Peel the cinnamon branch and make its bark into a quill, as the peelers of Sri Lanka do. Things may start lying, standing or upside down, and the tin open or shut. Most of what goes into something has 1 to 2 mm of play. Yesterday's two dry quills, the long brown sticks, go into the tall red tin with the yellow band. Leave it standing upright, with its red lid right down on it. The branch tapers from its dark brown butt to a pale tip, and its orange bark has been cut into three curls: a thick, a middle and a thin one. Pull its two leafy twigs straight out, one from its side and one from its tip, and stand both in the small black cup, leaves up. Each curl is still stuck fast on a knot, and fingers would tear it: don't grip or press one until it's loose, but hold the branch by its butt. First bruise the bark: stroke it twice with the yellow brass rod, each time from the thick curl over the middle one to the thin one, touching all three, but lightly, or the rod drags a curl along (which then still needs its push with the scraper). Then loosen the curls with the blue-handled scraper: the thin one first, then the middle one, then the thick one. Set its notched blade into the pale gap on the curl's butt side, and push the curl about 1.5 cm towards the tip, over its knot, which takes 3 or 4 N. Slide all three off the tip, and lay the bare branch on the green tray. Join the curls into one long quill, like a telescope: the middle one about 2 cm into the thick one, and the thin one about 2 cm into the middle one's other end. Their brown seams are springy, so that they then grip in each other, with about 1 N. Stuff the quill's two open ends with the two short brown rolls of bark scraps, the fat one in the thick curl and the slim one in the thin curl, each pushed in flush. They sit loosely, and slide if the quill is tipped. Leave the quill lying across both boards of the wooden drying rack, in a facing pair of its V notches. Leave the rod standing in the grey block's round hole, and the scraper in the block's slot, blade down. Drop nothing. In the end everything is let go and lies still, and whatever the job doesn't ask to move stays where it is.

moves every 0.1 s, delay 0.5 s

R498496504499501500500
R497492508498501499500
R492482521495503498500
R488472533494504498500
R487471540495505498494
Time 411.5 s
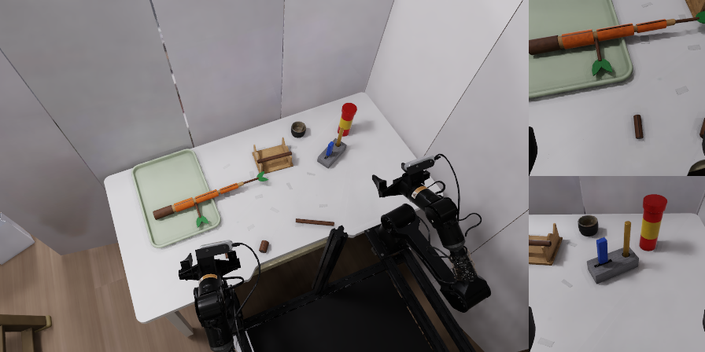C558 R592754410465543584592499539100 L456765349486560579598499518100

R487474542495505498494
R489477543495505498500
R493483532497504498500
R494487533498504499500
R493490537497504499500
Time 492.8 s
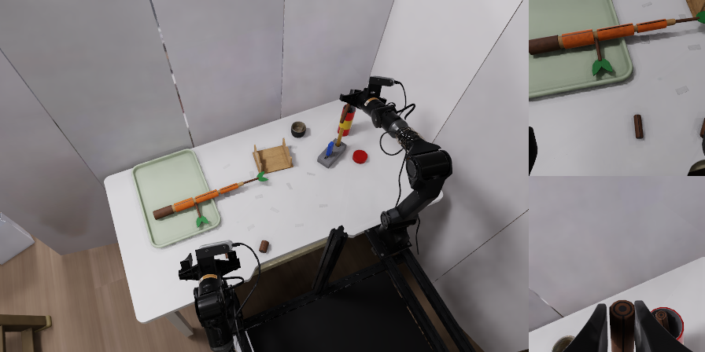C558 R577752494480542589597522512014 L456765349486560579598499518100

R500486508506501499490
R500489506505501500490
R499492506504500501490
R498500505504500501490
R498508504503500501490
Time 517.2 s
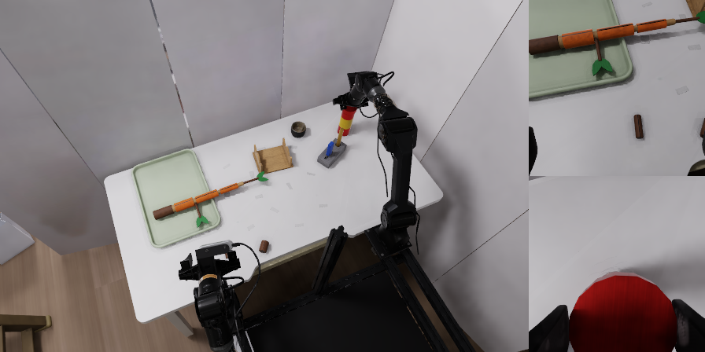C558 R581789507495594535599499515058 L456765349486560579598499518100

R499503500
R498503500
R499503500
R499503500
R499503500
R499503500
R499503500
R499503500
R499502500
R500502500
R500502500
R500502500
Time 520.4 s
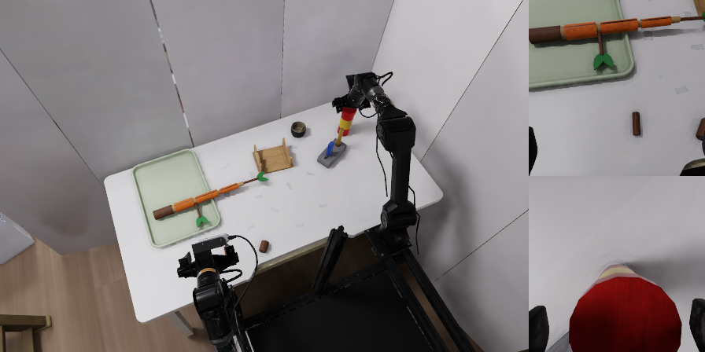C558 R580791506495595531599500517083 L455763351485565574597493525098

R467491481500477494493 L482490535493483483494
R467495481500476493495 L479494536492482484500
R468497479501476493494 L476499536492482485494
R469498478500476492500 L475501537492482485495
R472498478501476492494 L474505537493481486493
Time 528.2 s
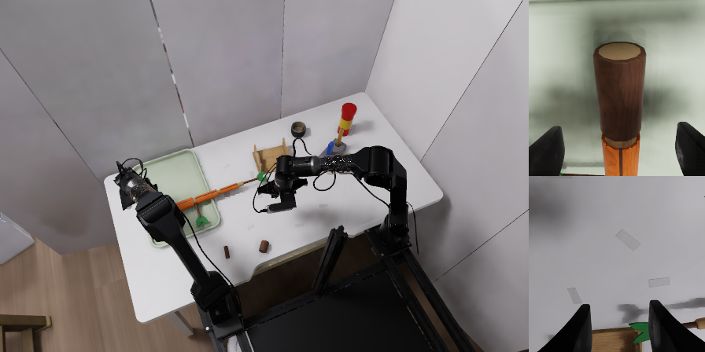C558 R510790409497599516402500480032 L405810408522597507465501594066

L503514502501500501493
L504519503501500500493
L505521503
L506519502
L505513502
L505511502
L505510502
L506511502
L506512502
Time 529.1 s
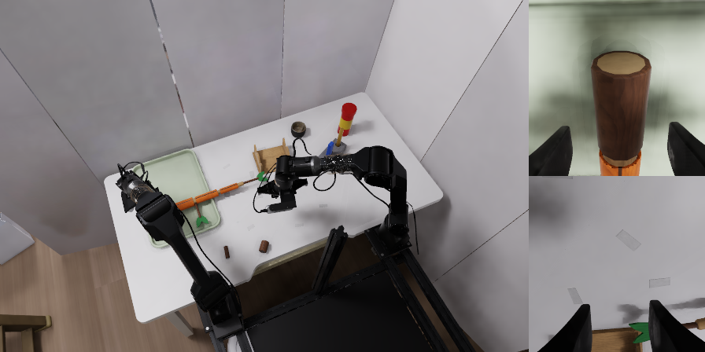C558 R511790409497599516402500480032 L405815409523597508463501593057

L505511502
L505511501
L505508501
L505506501
L504504501
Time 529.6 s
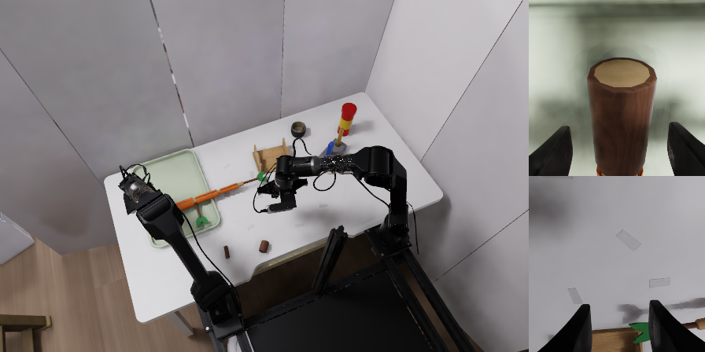C558 R511790409497599516402500480032 L406818409523597508463501593057

L504503500
L504503500
L504503500
L504503500
L504503500
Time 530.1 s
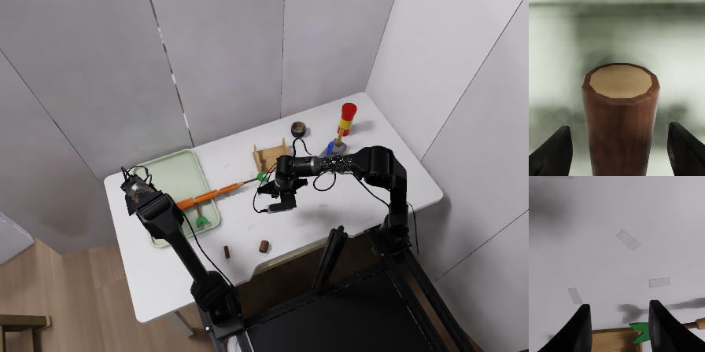C558 R511790409497599516402500480032 L407821409523597508463501593057

L503502501
hold
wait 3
L500500500500500501468
L500500500500500500468
L500500499500500500482
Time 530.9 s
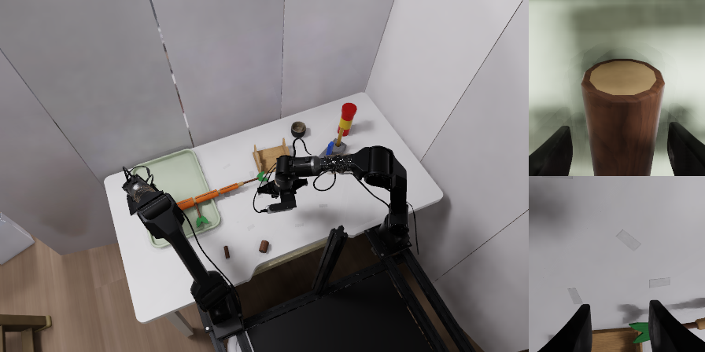C558 R511790409497599516402500480032 L408822409523597508464501593057

L499500499499500500492
L499500500500500500491
L499499500500500500491
L499496500
L499494500
L502486500
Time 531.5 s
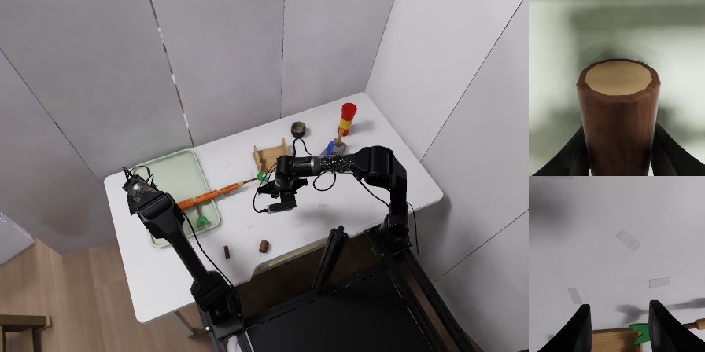C558 R511790409497599516402500480032 L408822410523597508464500593034

L505479501
L517474503500501501490
L527470505500502501490
L537473506500503500490
L542478507499503500490
L537483506
L537485507500502500490
L538486507
L535487508501502501490
L536488510
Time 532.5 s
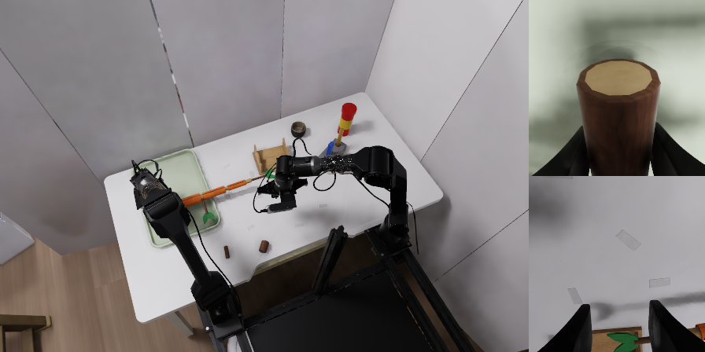C558 R511790409497599516402500480032 L415816411522597508467500594034

L538490511502502501490
L535491510
L537492510502501501490
L538492511502501501490
L536493511
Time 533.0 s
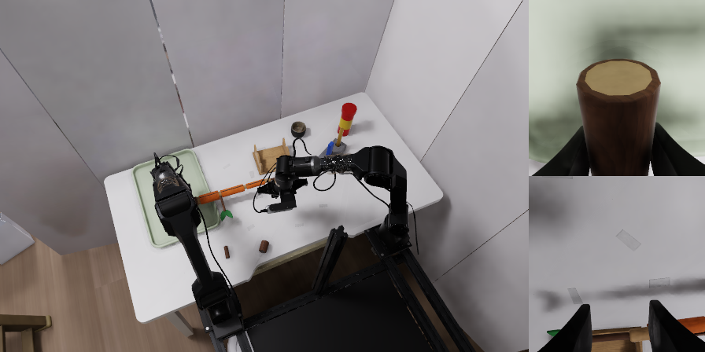C558 R511790409497599516402500480032 L431812413523597504472502596034

L537495512502501500490
L535497511502501500490
L532499510
L521498508502500500490
L517501507
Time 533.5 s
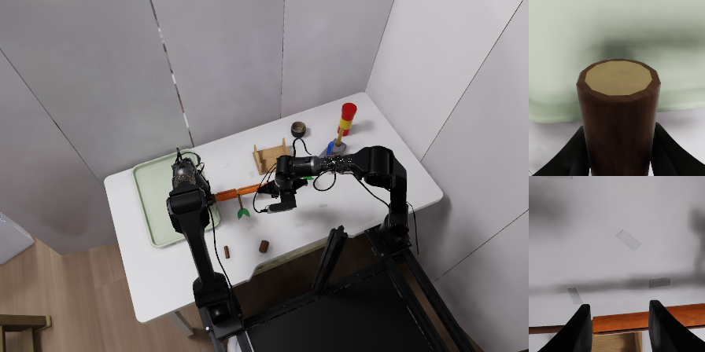C558 R511790409497599516402500480032 L449812416522598503476502597034

L514503507
L514504507501499500490
L513504506
L511502506
L508500506
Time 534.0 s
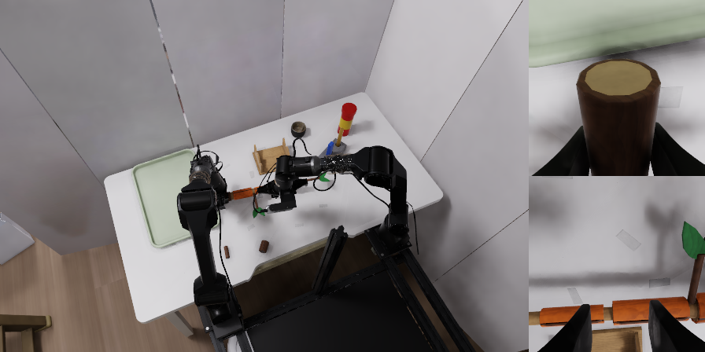C558 R511790409497599516402500480032 L461813418522598502480502598034

L507499506502499500490
L507500506
L507501506
L506501505
L503499505
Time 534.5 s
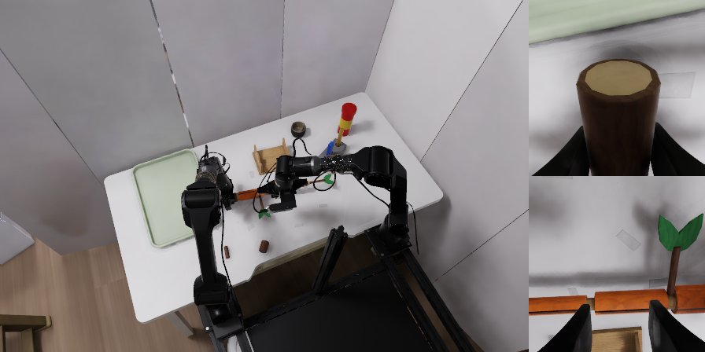C558 R511790409497599516402500480032 L467816419521598502481502598034

L502497504
L501496504
L501496504
L501496504
L501496504
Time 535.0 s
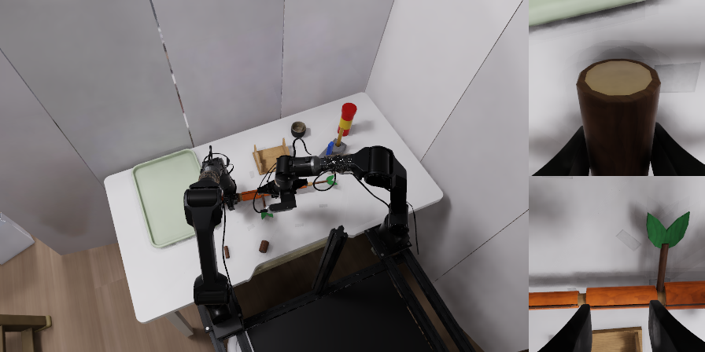C558 R511790409497599516402500480032 L469818420521598503482501598034

L501496504
L501495504
L501496504
L500496503
L500496503
L500496503
L500496503
L500496503
L500496503
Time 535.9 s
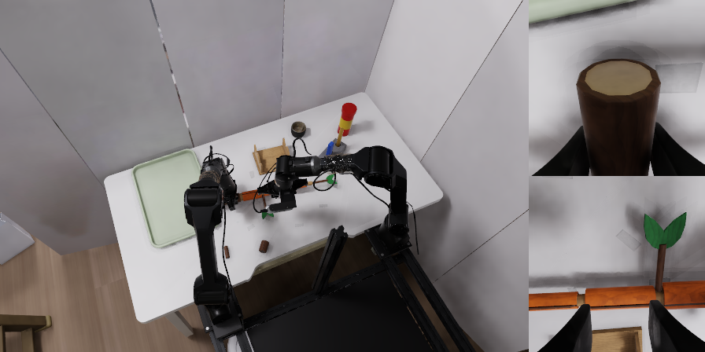C558 R511790409497599516402500480032 L469818420521598503481502598034

L500497503
L500497503
L500497503
L500497502
L500497502
L500497502
L500497502
L500497502
L500497502
L500498502
L500498502
L500498501
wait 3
R497505502 L500500501
R493510503 L500501501
R486522506 L500503500
R479531509 L500505500
R479529509 L500506500
R480526509 L500508499
R483522510 L500510498498501501490
R484519509 L500511497
R486517509 L500511497
R488514508 L499509498
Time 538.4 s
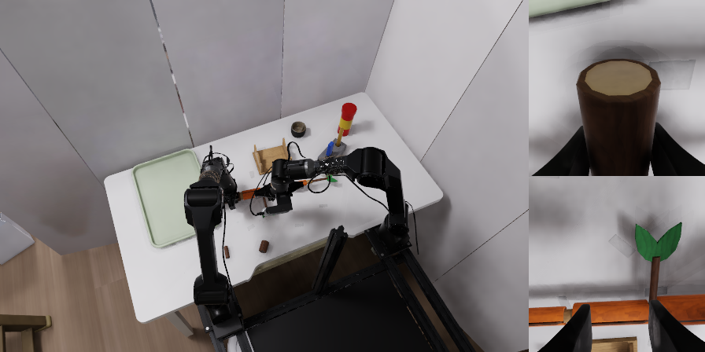C558 R508796409498599516402501479032 L469818421521598504480500598034

R491510507 L498508499
R492509506 L498508499
R493508506 L498509499
R492509507 L498509499
R492509507 L499510499
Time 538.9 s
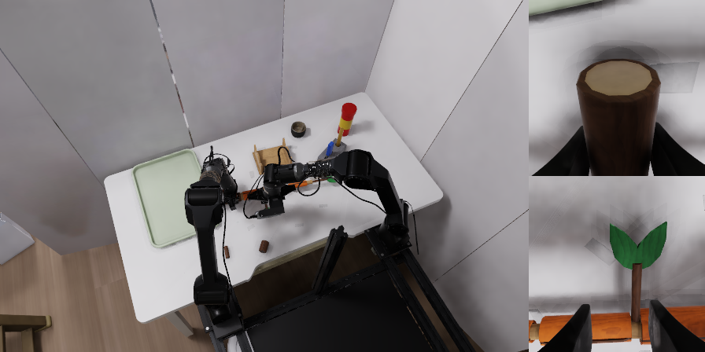C558 R502805411498599515402501479032 L470819421521598504480501598034

R494507506 L499509498
R495504505 L499509498
R496502505 L499509498
R497502505 L499508497
R498502504 L499507497
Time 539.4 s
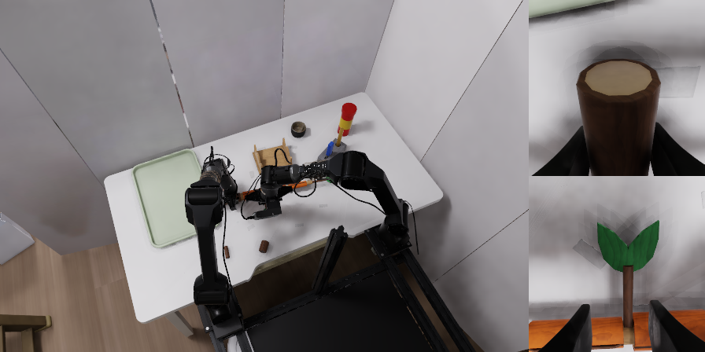C558 R500808412498599515402501479032 L470821422521598504479501598034

R498502504 L499506497499501501517
R498502504 L499506497499501501517
R498502504 L499506497499501501512
R498502504 L499506496
R498502504 L499506496
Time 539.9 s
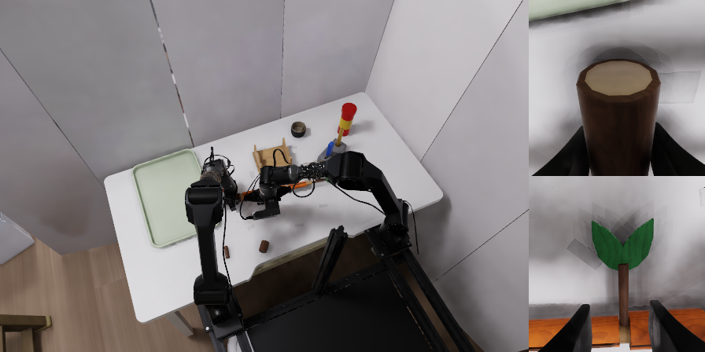C558 R499809412498599516402501479032 L469822422521598504479500598034

R498502504 L499506496
R498501503 L499506495
L499506495
L499506495
L499506495
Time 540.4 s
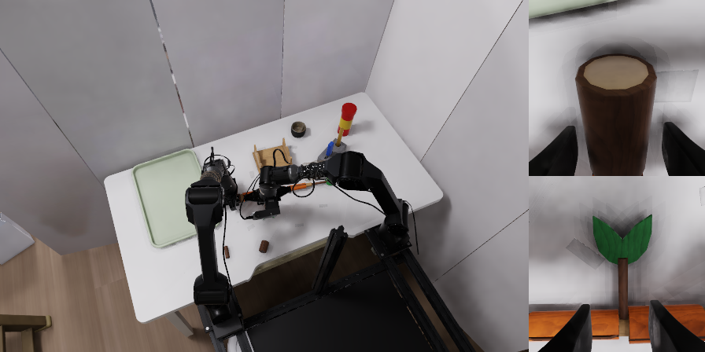C558 R499809413498599516402501479032 L469822422520598505479500598050

L499506495
L499506495
L499505495
L499505496
L499504498
L499503499
L499502499
L499502499
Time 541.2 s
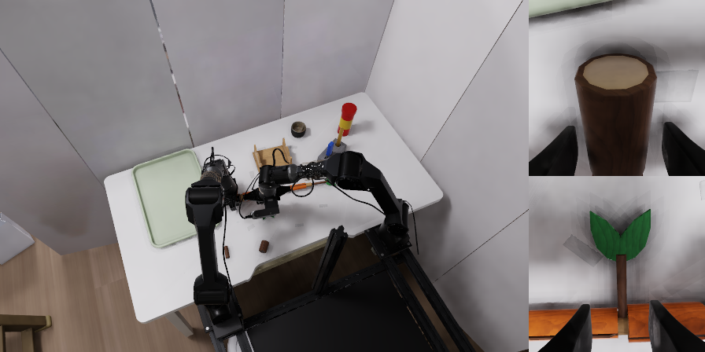C558 R498810414497599516402501480032 L470822422520598505479500598050

L499502499
L499502499
L499502499
L499502499
L499502499
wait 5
R499505500 L499500500500500498500
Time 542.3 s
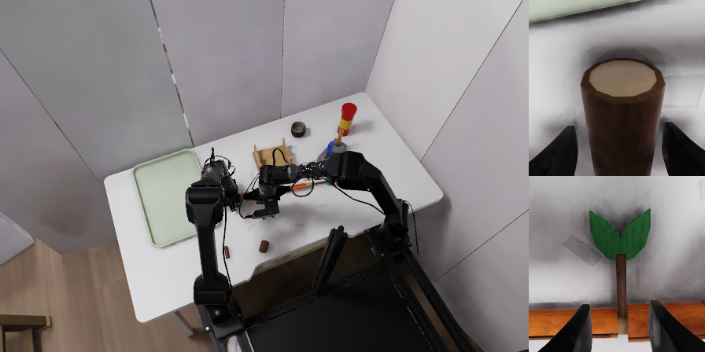C558 R498810414497599516402501480032 L470823421520598504479501598050

R498509501 L498500500501500496500
R497517502501500500493 L496501499501500491500
R497520502501500500493 L495501499502499488500
R497519502 L495501499502499488500
R499517501 L496500499502499489500
R501514501 L497499499502499490500
R501512501 L498499499501499491500
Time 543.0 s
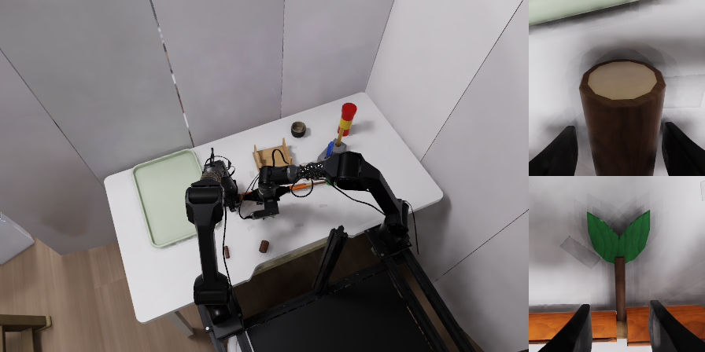C558 R498811414497599516402501480032 L470823421521598503482500598050

R502511501 L499499498501499492500
R503511501 L499499497500499493500
R503511501 L499498497500499493500
R503511501 L500497497499499493500
R504508500 L501497497499499494500
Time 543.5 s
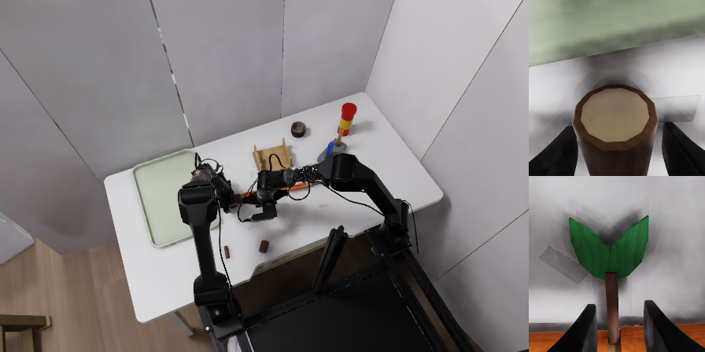C558 R496818414496599517402500479026 L467824422534594507481499598050

R504506500 L501498497499499496500
R504503499 L502498498
R504503499 L502499498
R504503499 L502499498
R504503499 L502498499
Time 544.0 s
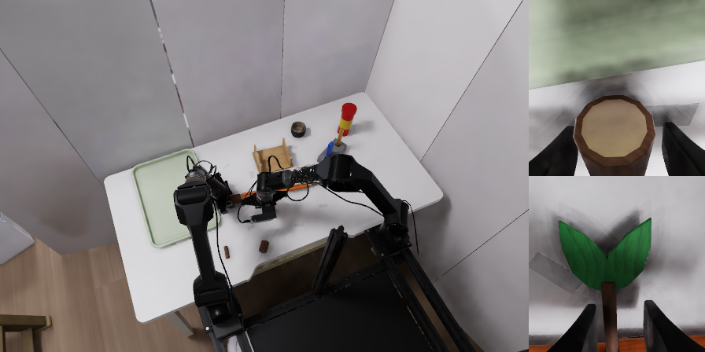C558 R496822415496599517402500479026 L466823422541591509481499598050

R504502499 L501498499
R504502499 L501498499
R504502499 L501498499
R504502499 L501498499
R504502499 L502498499
R503502499 L501499499
R503502500
R503501500
R503501499
R503502499
R503502499
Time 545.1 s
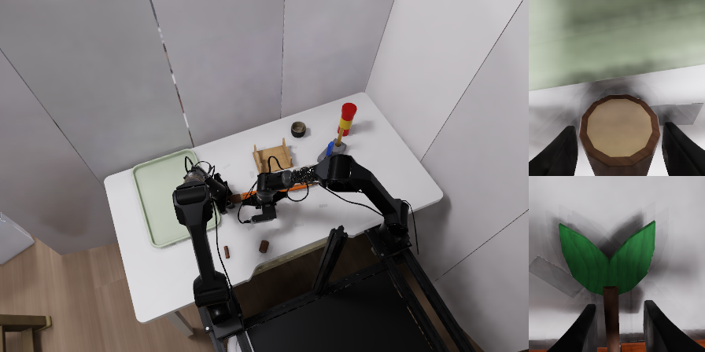C558 R496822415497599517402500479026 L466823421543590509481500598050

R503501499
R503501499
R503501499
R503502499
R503501499
R502501499
R502501499
R502501499
R502501500 L501500500500500500474
L500500500500500500474
L500500500500500500486
L501500500500500500491
L500500500500500500491
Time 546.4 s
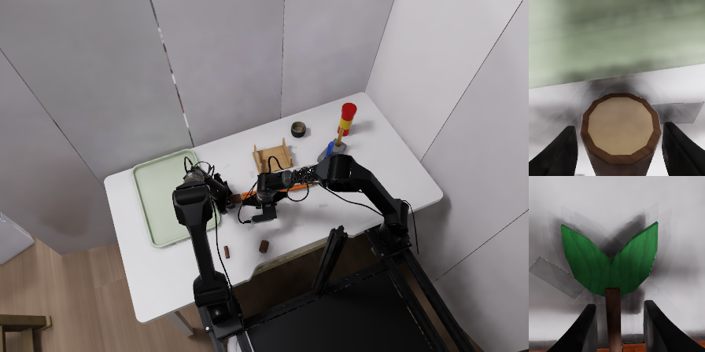C558 R496822415497599517402500479026 L466823421544589509480500598050

L500500500500500500491
R501500499500500500480
R501500500500500500480
R500500500500500500492
R498499499
R498499499
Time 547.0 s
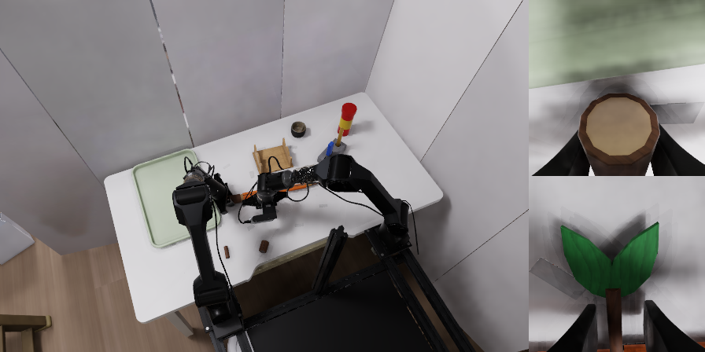C558 R496823415497599517402500479026 L466823421544589509480500598034

R498499499
R499499498
R499499497 L500500501
R500499494 L500500502500498500490
R500499492 L500500503
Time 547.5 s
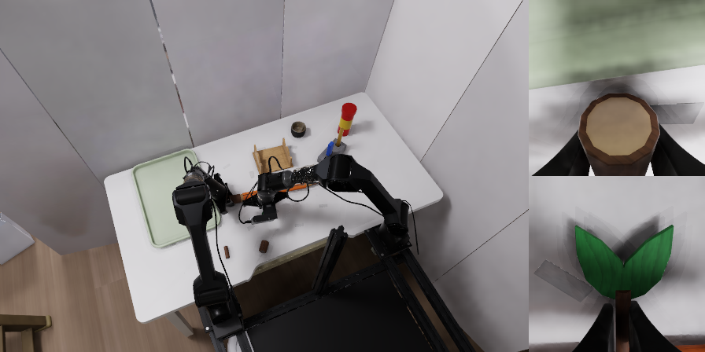C558 R497823415498599517402501480008 L466823421544589509480500598034

R501499490 L499500504500497500490
R502499487 L499499505500496500490
R502499484500500500500 L498499505500496500490
R502499481 L498500506500496500490
R502499479499500499500 L498500506500496500490
R502499477 L498499507501495501490
R502499476498500499500 L498499507501495501490
R503499474 L497500508501494501490
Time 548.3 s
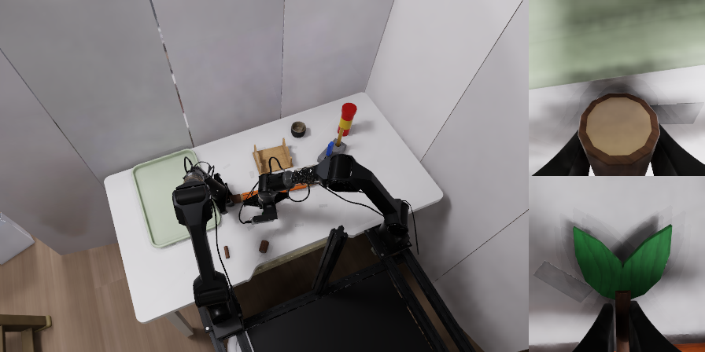C558 R497823415497598518402500481008 L466823421544589509480500598034

R503499473 L497499508501494501490
R503499471498499499500 L496499509501493501490
R503499470498500499500 L495499510501492501490
R502500470 L495499511501491501490
R501500472 L495499513501491501490
